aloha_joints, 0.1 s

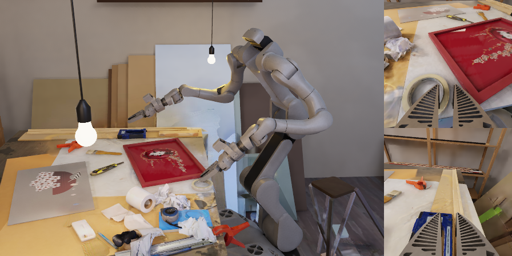R joints -64 -26 20 -110 30 -42 -8, 593 -525 102, 84 -26 -47, -26 -96 7, 33. L joints 92 26 -15 -140 -13 50 -24, 390 226 25, 64 -32 -70, -45 -89 0, 32. Camera 982 1685 855, -32 -88 -34, -94 34 0
[1.612, 0.457, -0.254, -2.448, -0.228, 0.880, -0.416, 0.27, -1.113, -0.461, 0.353, -1.925, 0.518, -0.729, -0.132, 0.27]

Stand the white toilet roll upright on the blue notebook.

[1.608, 0.457, -0.255, -2.449, -0.227, 0.884, -0.417, 0.28, -1.113, -0.461, 0.353, -1.925, 0.518, -0.729, -0.132, 0.28]
